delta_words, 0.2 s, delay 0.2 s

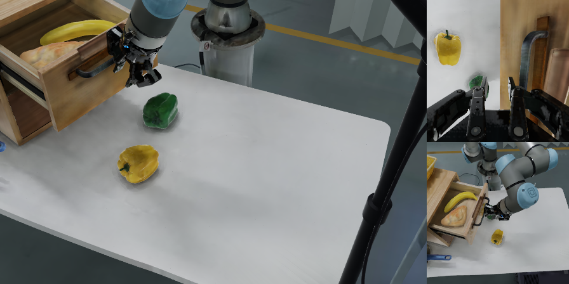R -184 679 826, -37 87 34, -65 -50 57, 36. Camera 929, 0 73 68, 100 0 0

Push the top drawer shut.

R left 28 up 3 away 23 tipaway 0 open 1
